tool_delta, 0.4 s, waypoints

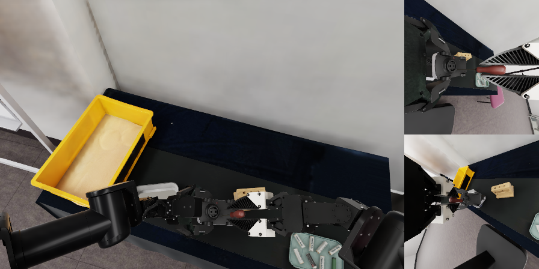R 80 766 231, -66 72 21, -2 26 -96, 21. L 34 866 268, 72 68 16, -1 24 -97, 76. Camera 1058, 0 84 53, 100 0 0

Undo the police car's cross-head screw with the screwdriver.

R501500499502500505479 L499500500500500500460
